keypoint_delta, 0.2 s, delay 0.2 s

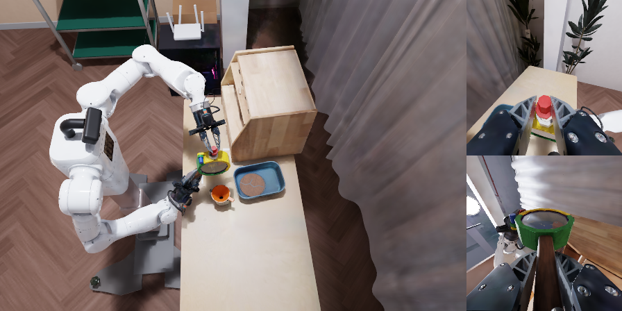R -150 1220 550, 60 -61 52, 66 74 10, 24. L -68 1027 563, 31 52 -79, -92 -3 -38, 21. Camera 1431, 1 89 46, 100 -1 0

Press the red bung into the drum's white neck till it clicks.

R500500500517519502485484497 L499511500519501507481500491
